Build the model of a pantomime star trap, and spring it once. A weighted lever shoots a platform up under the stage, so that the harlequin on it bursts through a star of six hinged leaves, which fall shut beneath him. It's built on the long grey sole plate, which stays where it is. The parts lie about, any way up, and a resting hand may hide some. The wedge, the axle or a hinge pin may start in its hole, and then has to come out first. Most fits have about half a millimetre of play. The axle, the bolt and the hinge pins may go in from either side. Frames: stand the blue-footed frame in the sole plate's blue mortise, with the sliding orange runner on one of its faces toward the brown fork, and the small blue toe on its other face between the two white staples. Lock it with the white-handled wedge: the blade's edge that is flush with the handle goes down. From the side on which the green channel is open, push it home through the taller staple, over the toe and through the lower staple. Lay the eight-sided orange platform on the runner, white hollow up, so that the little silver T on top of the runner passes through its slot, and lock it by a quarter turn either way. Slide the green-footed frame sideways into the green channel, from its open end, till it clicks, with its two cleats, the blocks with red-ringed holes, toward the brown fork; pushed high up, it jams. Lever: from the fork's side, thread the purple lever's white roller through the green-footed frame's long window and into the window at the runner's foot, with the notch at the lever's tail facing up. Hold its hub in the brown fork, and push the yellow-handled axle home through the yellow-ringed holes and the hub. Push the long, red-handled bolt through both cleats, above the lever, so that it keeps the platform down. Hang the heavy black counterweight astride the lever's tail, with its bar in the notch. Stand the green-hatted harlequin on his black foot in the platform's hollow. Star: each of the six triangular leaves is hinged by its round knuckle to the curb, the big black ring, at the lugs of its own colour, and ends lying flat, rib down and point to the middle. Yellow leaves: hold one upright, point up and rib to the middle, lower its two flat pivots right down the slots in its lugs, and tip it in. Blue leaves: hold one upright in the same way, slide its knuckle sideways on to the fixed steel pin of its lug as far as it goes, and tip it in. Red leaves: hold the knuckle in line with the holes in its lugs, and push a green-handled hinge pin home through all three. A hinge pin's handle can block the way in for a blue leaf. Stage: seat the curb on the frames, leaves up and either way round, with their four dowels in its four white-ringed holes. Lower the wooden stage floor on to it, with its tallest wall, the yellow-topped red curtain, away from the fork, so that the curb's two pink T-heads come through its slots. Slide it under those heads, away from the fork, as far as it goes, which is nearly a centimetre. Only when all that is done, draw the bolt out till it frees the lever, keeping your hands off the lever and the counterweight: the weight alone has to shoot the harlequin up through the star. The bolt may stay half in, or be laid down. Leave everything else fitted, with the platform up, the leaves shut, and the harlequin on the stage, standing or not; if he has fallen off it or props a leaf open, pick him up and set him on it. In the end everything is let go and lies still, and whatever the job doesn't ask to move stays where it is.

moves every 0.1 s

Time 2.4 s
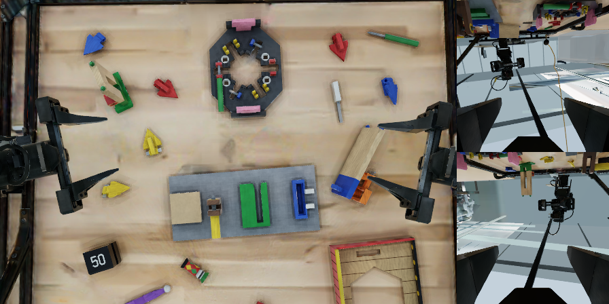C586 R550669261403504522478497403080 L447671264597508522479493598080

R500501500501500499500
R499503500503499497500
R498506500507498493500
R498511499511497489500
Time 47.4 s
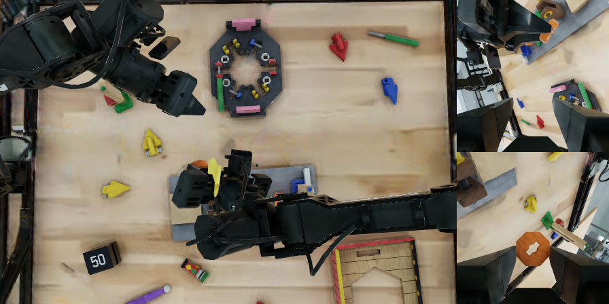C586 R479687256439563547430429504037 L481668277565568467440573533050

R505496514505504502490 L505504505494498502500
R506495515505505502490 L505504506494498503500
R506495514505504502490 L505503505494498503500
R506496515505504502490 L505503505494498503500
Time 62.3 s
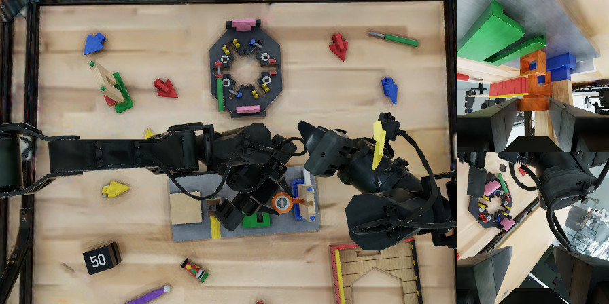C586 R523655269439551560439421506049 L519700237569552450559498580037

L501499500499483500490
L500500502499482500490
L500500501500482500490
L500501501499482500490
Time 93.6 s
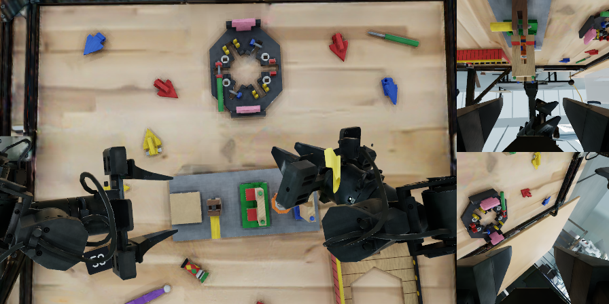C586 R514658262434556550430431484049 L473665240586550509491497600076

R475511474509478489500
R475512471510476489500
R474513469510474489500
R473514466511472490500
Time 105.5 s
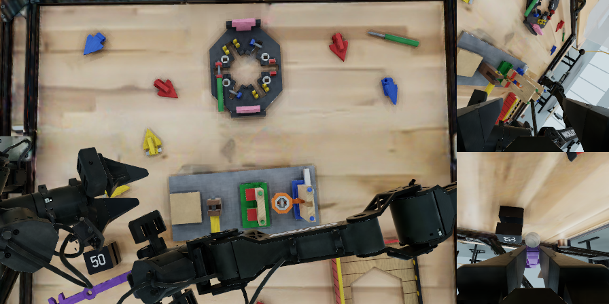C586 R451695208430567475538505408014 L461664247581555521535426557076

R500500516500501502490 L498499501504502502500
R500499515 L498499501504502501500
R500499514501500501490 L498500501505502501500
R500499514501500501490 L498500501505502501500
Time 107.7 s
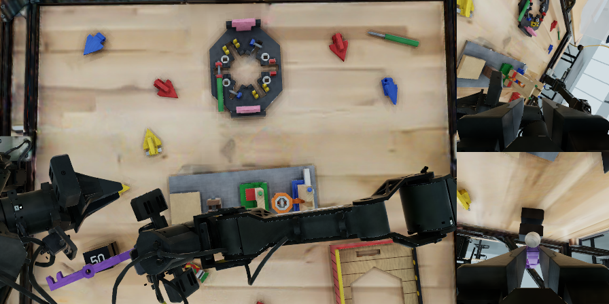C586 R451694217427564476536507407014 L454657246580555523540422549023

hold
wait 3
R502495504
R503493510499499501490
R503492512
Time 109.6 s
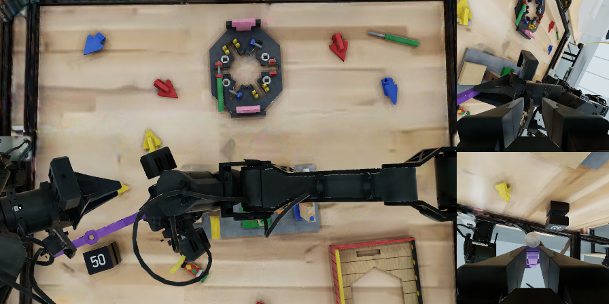C586 R455687235421555474537511408014 L453657247580556524543420542023

R503498514501499504490 L498501502505502502500
R502498514501499504490 L498501501504502501500
R503498514502500504490 L498501501504502501500
R504499514502500504490 L498502502504502501500
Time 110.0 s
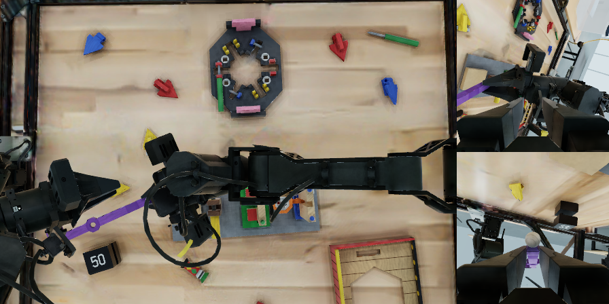C586 R456686240418551475537515408014 L453658248579555525545419536023

R504499515502500504490 L499501502504502502500
R503499514502499504490 L498502502505502502500
R503499514503499504490 L498501502505502502500
R504499514503499504490 L498502502505502502500
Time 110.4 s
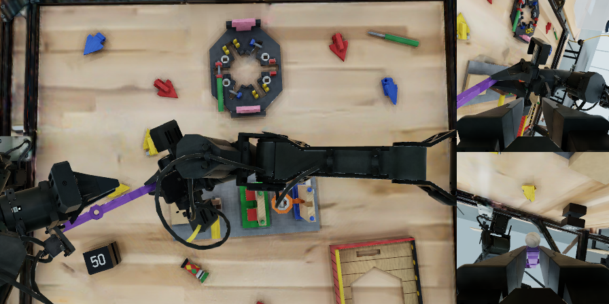C586 R458686246416548475537520409014 L452658248579556526549418530023

R504499515502500505490 L499501502504502501500
R504499514502500504490 L498502502504502501500
R504500513503500504490 L498501502504502502500
R505500513503500504490 L498501501505502502500
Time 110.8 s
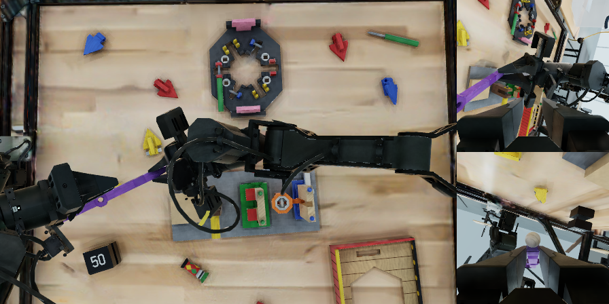C586 R459685251413543477536525410014 L452658249579556527551417524023

R506501513503499505490 L498501502505502502500
R506500513503499505490 L498503502505502502500
R506499515503500504490 L498502502505502502500
R506500514503500504490 L498502502505503502500
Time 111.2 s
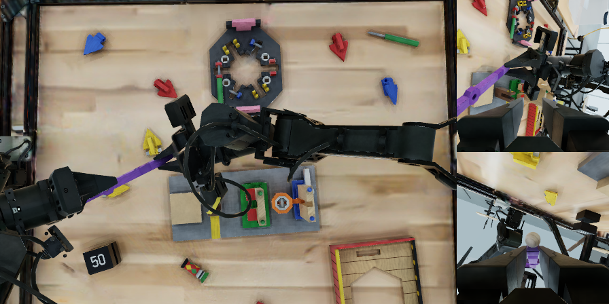C586 R461685257411539478535531412014 L451659250578556528553417517023

R506500513504500504490 L498501502505502502500
R505501509503500503490 L499501502503501501500
R505499509503500503490 L499501501503502501500
R507499511503500504490 L498501502504502502500
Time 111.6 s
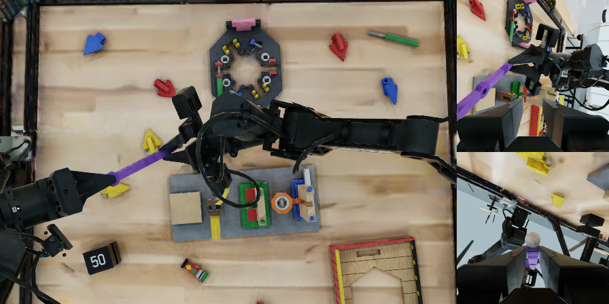C586 R464685261409536479534536413014 L451659250578556529555417512023

R508500512504500505490 L498502502505503503500
R508500513504500505490 L498501502505503502500
R508500512504500504490 L498501502505502502500
R508500513504500504490 L498502501505502502500
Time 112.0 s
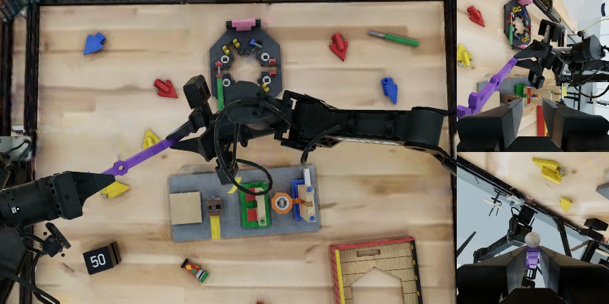C586 R467685266407531481531543415014 L450659251577556529558418504023

R507499511504500504490 L498502502505502502500
R508500511504500504490 L498502502505503502500
R510500511504500504490 L498501502505503502500
R511499510504500504490 L498502502506503502500
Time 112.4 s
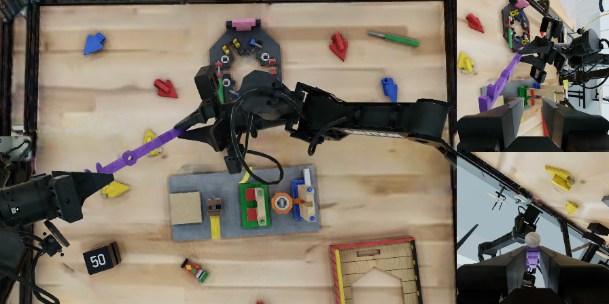C586 R470685271405527483529550418014 L449660252577556530560420496023

R510499510504500504490 L498502502505502502500
R510499511505500504490 L498502502505502502500
R511500511505500504490 L498501502505502502500
R508499509504500504490 L498501502505502502500
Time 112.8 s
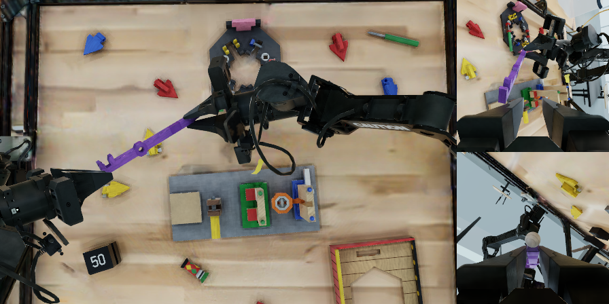C586 R474685275404523484526556421014 L449660252577556531561421491023

R508499508504500504490 L498502503506503503500
R510500508504501503490 L498503503506503503500
R511501508504501503490 L498503503506503503500
R510499507504501503490 L499503502506503503500
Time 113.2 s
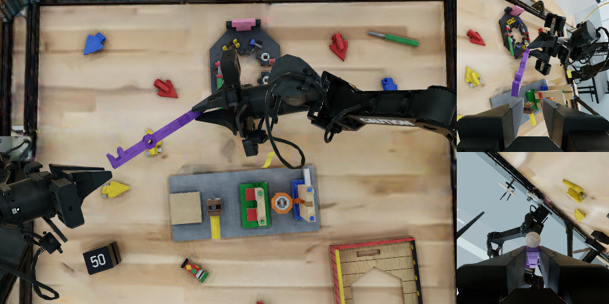C586 R478685278403519486522562424014 L448661253576556533564425481023

R509498507504500503490 L499502502506503502500
R507499505503500502490 L499501502504502502500
R503500502 L500504503506503503500
L501505505508504504500
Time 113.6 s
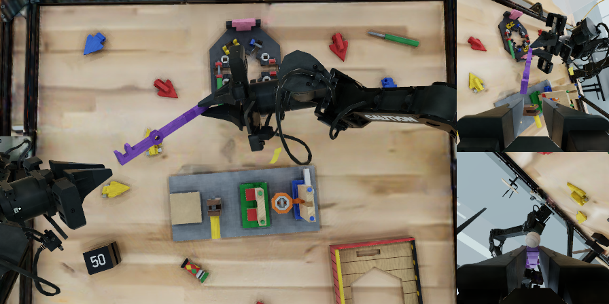C586 R480684280402517487521565427014 L448662255575556534565429473023

L501507505509505505500
L501504504507504503500
L501504503504502502500
L503503503
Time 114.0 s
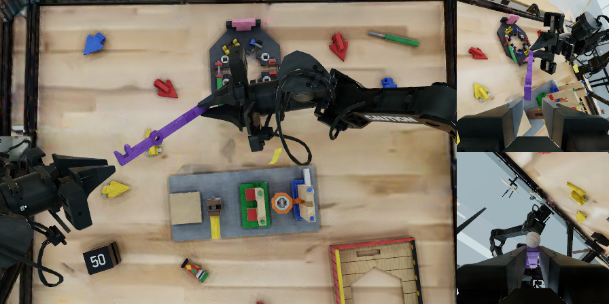C586 R480684280402517487521565427014 L449664256575556535566434464023

L503504502
L503504502501501500500
L503503502
L503503502501501501500
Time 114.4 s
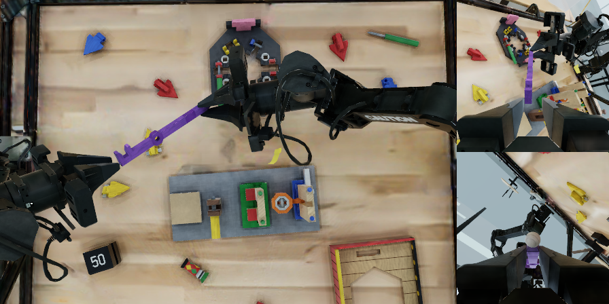C586 R480684280402517487521565427014 L450665257575556535566435463023

L503503502
L503504503
L504504502502501500500
L503503502
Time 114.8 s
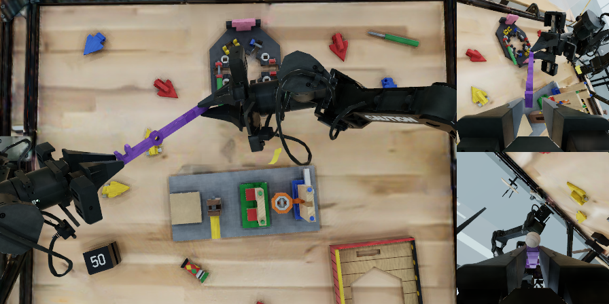C586 R480684280402517487521565427014 L451666258575556535566435463023

L503504502
L503503503
L502502501
hold
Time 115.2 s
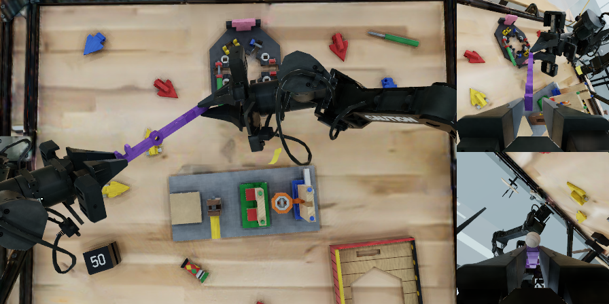C586 R480684280402517487521565427014 L452667258575555535566435462023

hold
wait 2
L501502501
L502504502
L503504502
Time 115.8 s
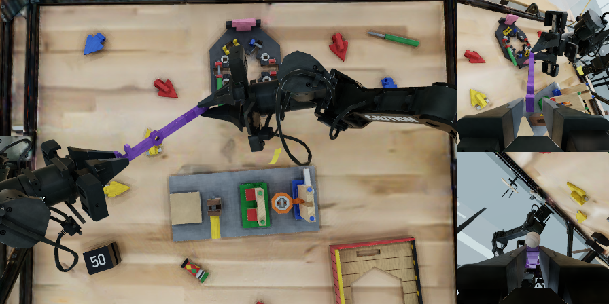C586 R480684280402517487521565427014 L453668259575556536566435462023

L502503501
L502503501499500499500
L503503501
L503504501
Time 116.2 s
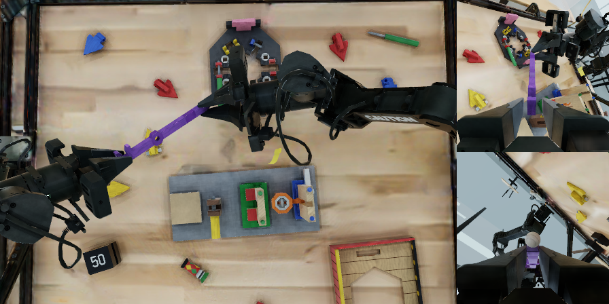C586 R480684280402517487521565427014 L454669260576555535565434463023

L503503501
L503503501
L503502502
L504503502
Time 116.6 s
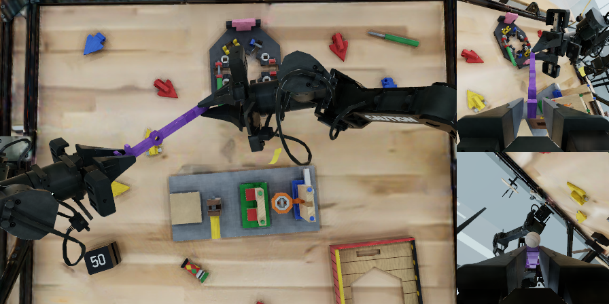C586 R480684280402517487521565427014 L455670260576555535565434463023

L503502501
L503502501
L504502502
L504503502
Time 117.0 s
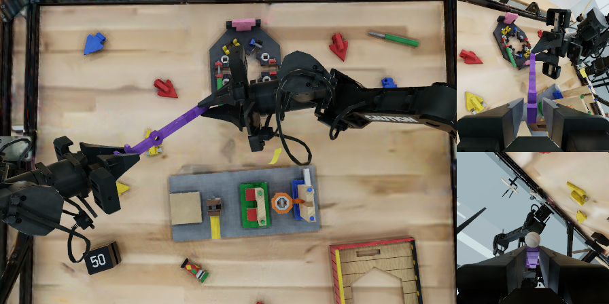C586 R480684280402517487521565427014 L456671261576555535566434463023

L503503501
L501502500
hold
L500500500500500499477
